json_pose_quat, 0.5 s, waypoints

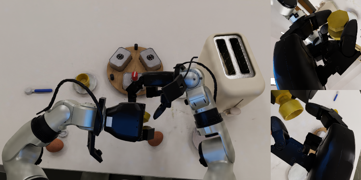R 257 -17 150, -73 29 -62, 35 94 2, 55, tips 2 51 133, 0 116 129, -40 44 61. L 218 -3 137, 33 -25 -91, 36 92 -13, 31, tips -3 -67 131, -4 -105 134, -41 -42 56. Camera 50 -8 677, 45 3 -89, 6 -100 0
{"right": {"position": [0.257, -0.017, 0.150], "rotation": [0.430, -0.153, -0.886, -0.088], "gripper": 0.055, "thumb": [0.002, 0.051, 0.133], "index": [0.000, 0.116, 0.129], "middle": [-0.040, 0.044, 0.061]}, "left": {"position": [0.218, -0.003, 0.137], "rotation": [0.191, 0.168, 0.962, -0.099], "gripper": 0.031, "thumb": [-0.003, -0.067, 0.131], "index": [-0.004, -0.105, 0.134], "middle": [-0.041, -0.042, 0.056]}}

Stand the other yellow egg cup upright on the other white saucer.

{"right": {"position": [0.246, -0.011, 0.139], "rotation": [0.431, -0.149, -0.886, -0.087], "gripper": 0.058, "index": [0.000, 0.115, 0.129]}, "left": {"gripper": 0.000, "thumb": [-0.003, -0.068, 0.131]}}
